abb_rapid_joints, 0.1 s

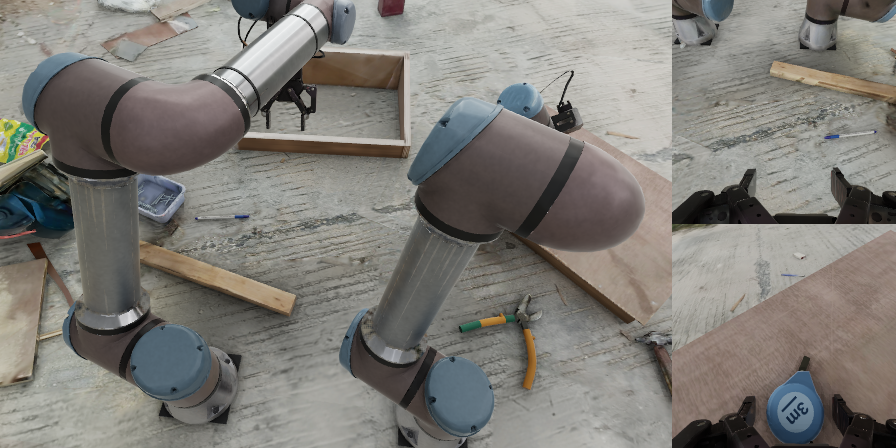R joints 63 -71 114 -165 -114 -133, 583 -505 151, 26 -58 -77, -96 -22 -16, 76. L joints 71 -62 69 -68 -101 -18, 550 142 211, -50 -2 -87, -4 100 0, 76. Camera -141 -34 920, 53 4 -85, 11 -99 3
T_ROB_R: MoveAbsJ [63.4,-71.4,113.9,-165.5,-114.3,-132.8], vmax, fine, tool0;
T_ROB_R: g_MoveTo 76.2;
T_ROB_L: MoveAbsJ [71.2,-61.8,69.2,-68.5,-100.6,-17.7], vmax, fine, tool0;
T_ROB_L: g_MoveTo 75.5;

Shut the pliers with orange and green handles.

T_ROB_R: MoveAbsJ [63.5,-73.8,113.9,-163.2,-114.1,-133.1], vmax, fine, tool0;
T_ROB_R: g_MoveTo 75.6;
T_ROB_L: g_MoveTo 76.0;
